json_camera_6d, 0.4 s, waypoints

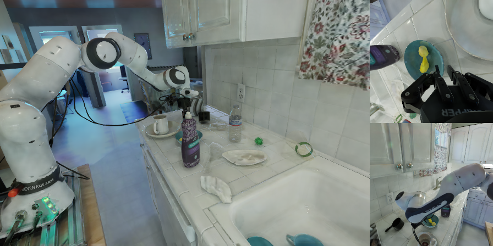R 11 26 1013, 10 99 -10, -4 11 99, 28. Camera 476, -8 -92 -39
{"arm": {"position": [0.011, 0.026, 1.013], "rotation": [-0.994, 0.094, -0.046, -0.036, 0.107, 0.994], "gripper": 0.028}}

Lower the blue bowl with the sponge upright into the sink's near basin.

{"arm": {"position": [0.014, 0.047, 1.013], "rotation": [-0.993, 0.106, -0.047, -0.038, 0.087, 0.996], "gripper": 0.025}}
